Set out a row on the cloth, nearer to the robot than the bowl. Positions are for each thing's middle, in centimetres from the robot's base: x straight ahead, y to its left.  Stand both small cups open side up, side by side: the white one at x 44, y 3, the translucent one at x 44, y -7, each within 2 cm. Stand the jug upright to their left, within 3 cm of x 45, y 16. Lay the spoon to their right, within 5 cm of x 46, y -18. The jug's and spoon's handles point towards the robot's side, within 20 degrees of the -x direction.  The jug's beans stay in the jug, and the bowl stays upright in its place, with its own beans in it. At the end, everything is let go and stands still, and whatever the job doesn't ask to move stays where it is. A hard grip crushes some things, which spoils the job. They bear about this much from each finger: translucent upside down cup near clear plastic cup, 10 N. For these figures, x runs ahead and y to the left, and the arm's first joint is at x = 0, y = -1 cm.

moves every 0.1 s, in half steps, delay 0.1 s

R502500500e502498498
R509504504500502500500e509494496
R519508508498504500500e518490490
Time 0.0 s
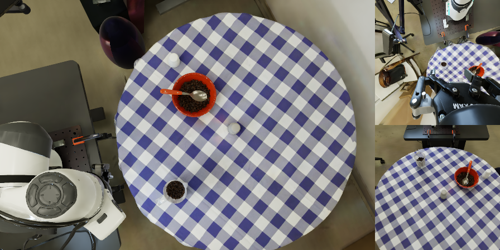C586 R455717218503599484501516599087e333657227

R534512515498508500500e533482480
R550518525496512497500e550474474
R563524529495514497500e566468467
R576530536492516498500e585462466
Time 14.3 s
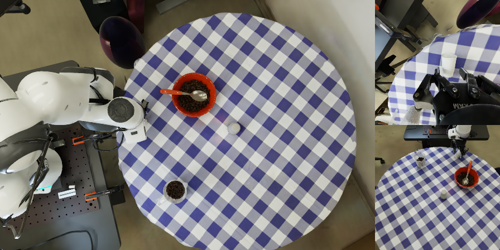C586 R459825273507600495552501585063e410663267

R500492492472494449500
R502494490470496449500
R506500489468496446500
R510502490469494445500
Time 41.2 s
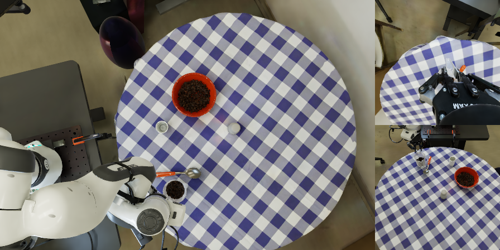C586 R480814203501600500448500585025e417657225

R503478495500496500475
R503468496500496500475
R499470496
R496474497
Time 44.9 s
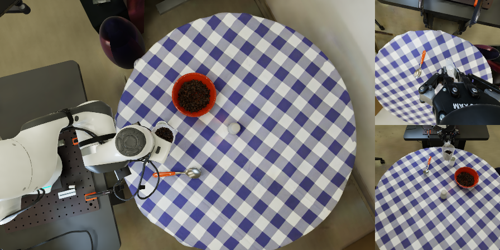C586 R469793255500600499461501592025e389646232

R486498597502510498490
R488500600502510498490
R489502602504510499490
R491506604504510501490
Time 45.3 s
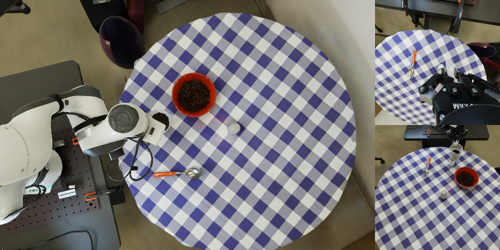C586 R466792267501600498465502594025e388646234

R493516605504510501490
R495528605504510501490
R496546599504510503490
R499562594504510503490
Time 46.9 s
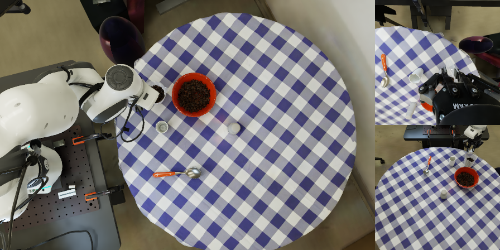C586 R460811293500600499475501597025e407654251

R509526514
R509522514
R511518515
R512514513
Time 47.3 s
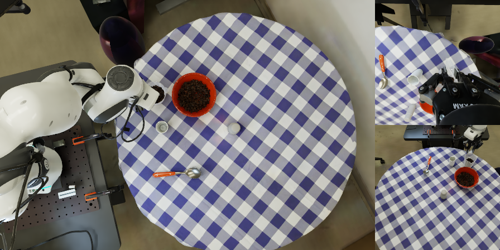C586 R460813293500600499475501597025e409655252

R510514512
R510514512
R508514510
R505512507
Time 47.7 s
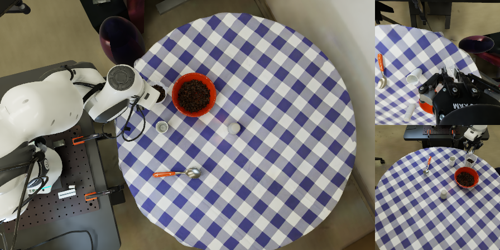C586 R461814294501600499475501597025e409656253

R503506505
R500506502
R498506502
R498506500
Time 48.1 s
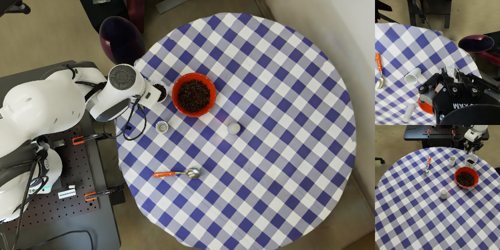C586 R462814295501600500476501597025e410657254

R498506500
R498504500
R498504500
R498504500
R498504500
R498504500
R498504500
R498504500500498500527
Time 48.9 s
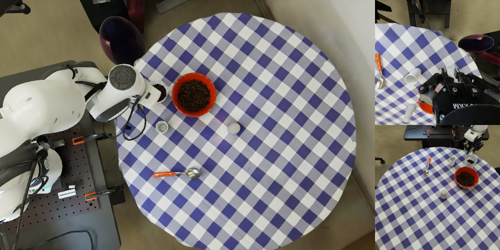C586 R462814295501600500476501597025e410657254

R498504500500498500527
R498504500500498500526
R500500500500498500518
R502474498500500500509
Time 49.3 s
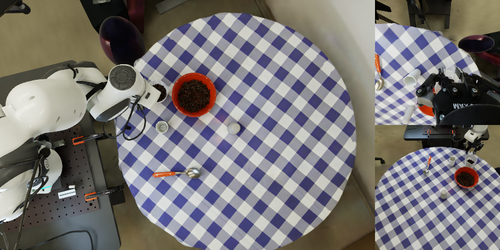C586 R461816295500600499476501597051e411657254

R502452498
R512424492503496496524
R520400484505490497524
R539412469507482493521
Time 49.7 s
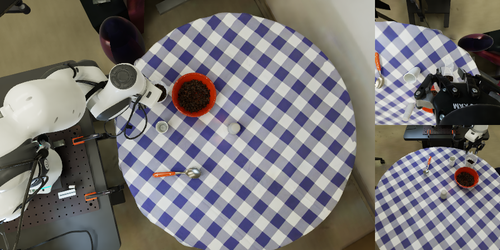C586 R464811296502600501475499597064e409656252

R556432454510474490511
R567460444513470486500
R569482441513468486500
R572492445515466485500
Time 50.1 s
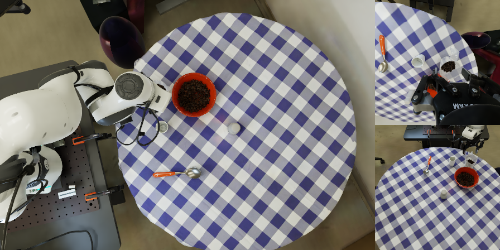C586 R474804292507600507464496593075e407653247

R575496452516466483500
R578500457516466483500
R584500460516466483500
R589500463516464483500
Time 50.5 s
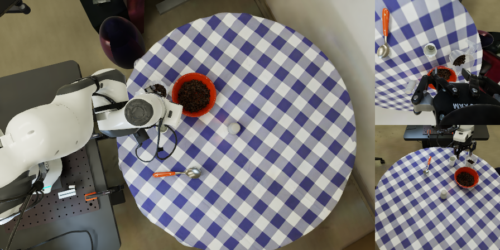C586 R486804284514597518448492585075e413655241

R593500464518464483500
R595500464518466483500
R597500465518466481500
R597500467520466482500
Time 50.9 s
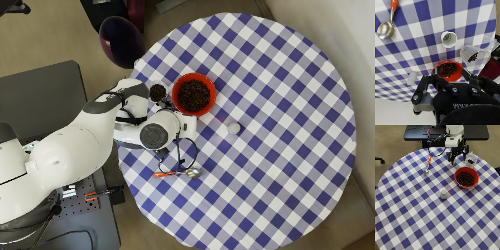C586 R499804277517595528434490574075e422660230

R596498469520466482500
R598498471520466482500
R596496471520464482500
R595496473520464482500
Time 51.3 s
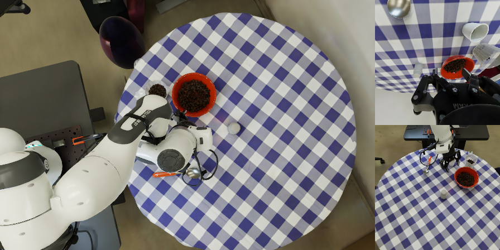C586 R513805271521590538422491562075e429667217

R596494471520462482500
R596494469520462482500
R596492469520462482500
R596490469521462480500
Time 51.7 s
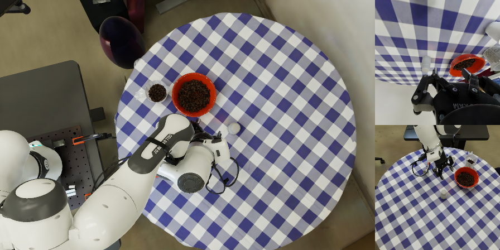C586 R526807265520585549413493548075e434676204

R592488470520464482500e521588417
R572488478515472485500e516570434
R563490482515476487500
R554492487513478488500
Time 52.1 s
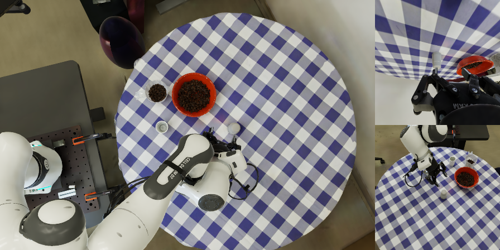C586 R536808261519580557407495537075e437686196

R549490490511478488500
R545488489508480489500
R535484489506484491500
R526488491504488493500
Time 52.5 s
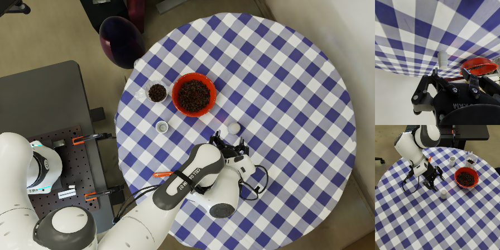C586 R542810260518576563405497530075e440693192

R517490495503490495500
R513494498501490494500
R511496498501490494500
R511496498501490496500
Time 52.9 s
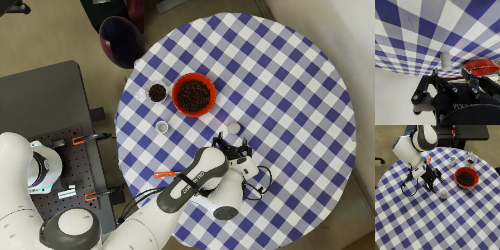C586 R544812260517574564404498528075e441698191

R511494498499492496500
R511488498499492496500
R509484498499492496500
R507480495497492495500
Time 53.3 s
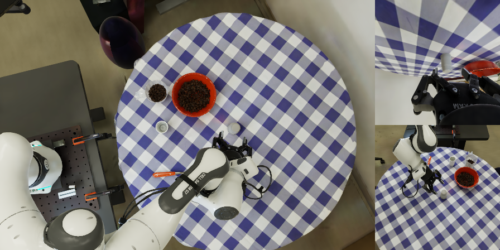C586 R545814260517574565404498527075e442700191

R507478495497492495500
R505478495497492495500
R505478495496494497500
R503480496498494498500
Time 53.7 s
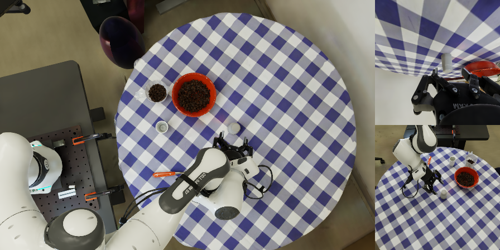C586 R545813260517574565403499526075e442700191

R499484496
R497490495
R495494493
R493496494
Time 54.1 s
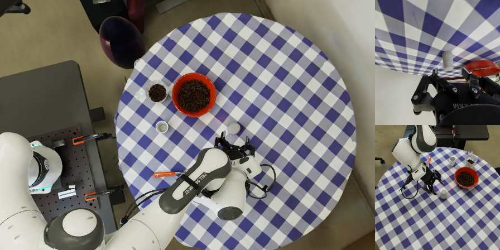C586 R546812260517574565403501524075e442700191

R495496495
R494496499
R494498501
R494500501
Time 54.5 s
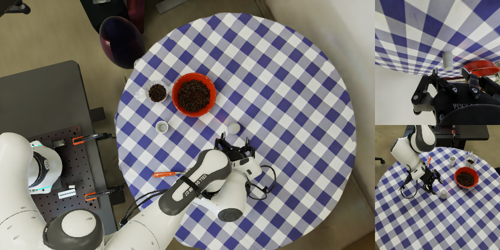C586 R546811259516574565403501524075e442700191

R496500501
hold
hold
hold
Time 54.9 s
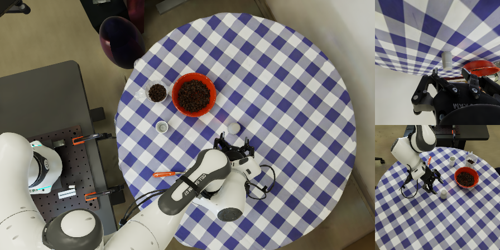C586 R545811259516574565403500523075e442699191

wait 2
R502514509500502500494
R505528515500502500494
R507542524500502500486
R513552527498502500490
R517558528498502498493
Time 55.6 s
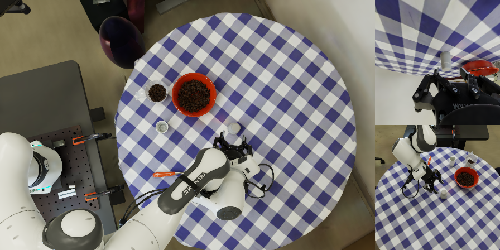C586 R544813261515574566403499523059e442700191

R521556527
R525548519
R526542513
R526540512
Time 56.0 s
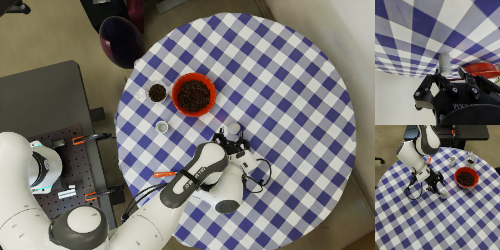C586 R543817264515574566403499523059e444703192

R527538510
R526540512
R526540513
R524536511
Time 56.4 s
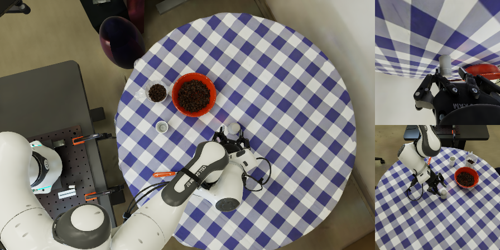C586 R544820265515574566403499523059e445705193

R525532509
R524528505
R522526502
R522524502
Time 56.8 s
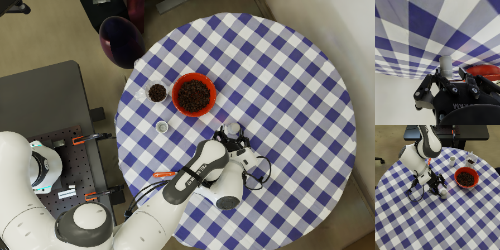C586 R545821266515574566403499523059e446706194

R520524504
R517522506
R513516505
R508508502
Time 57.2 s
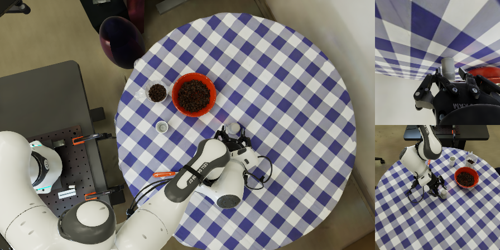C586 R546823267516574565403500524059e447708194

R504500499
R501496496
R498496498
R496496499
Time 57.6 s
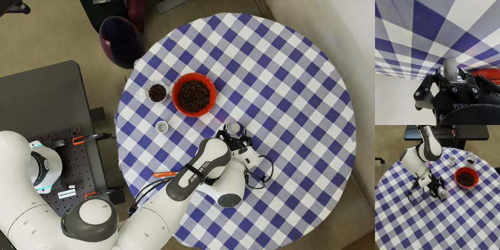C586 R548824267517574565403501524059e447709195

R494496499
R494496499
R494496499
R494496499
R494496499
R494496499
R494498499500500502480
R494498499500500502480
R494498499500500502484
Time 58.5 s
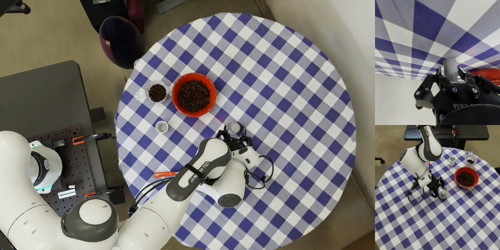C586 R548824267517574565403501524046e447709195

R494498499500500502494
R496488499
R496480497
R498472500
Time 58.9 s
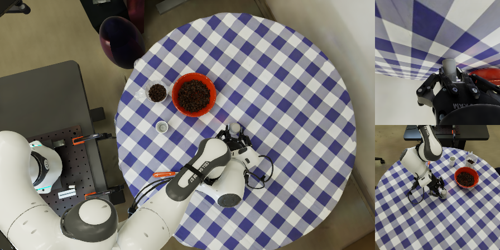C586 R547824266517574565403501524040e447708195

R498466500
R497472504
R495480503
R495488505
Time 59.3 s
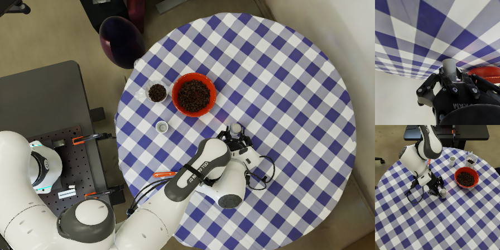C586 R547820266517575564403503523040e446706195

R497494505503504505500
R499494506505504503500
R501494506505504503500
R501494506
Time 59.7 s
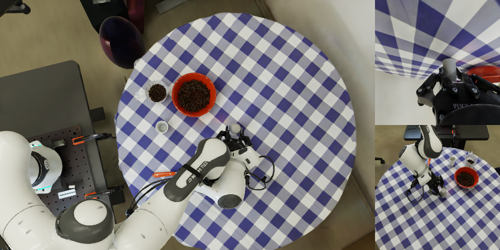C586 R547820266517575564403502523040e446705195

R501496504
R501500504
hold
R502502502
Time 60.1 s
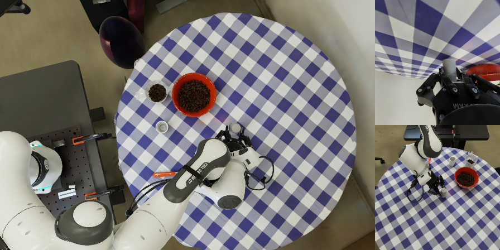C586 R547819266516574565403500524040e446705194

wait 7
R504500499
R504500499
R504500499
R502494492494498499500
R501486486490498500500
R498488479477496501500
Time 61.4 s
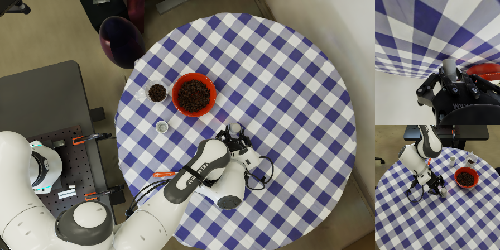C586 R547819266517574565403500525040e446705195

R493492474462494505500
R490496469447494508500
R488496467439494508500
R490490467435494507500
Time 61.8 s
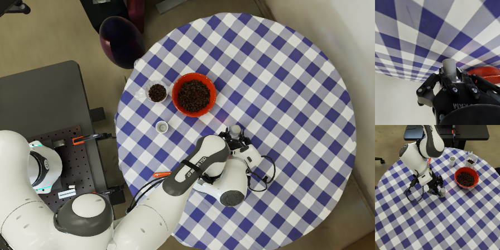C586 R547820264514582556402502522040e447701200

R492486462433494507500
R492486458435496507500
R495486454435496507500
R495486454438498506500
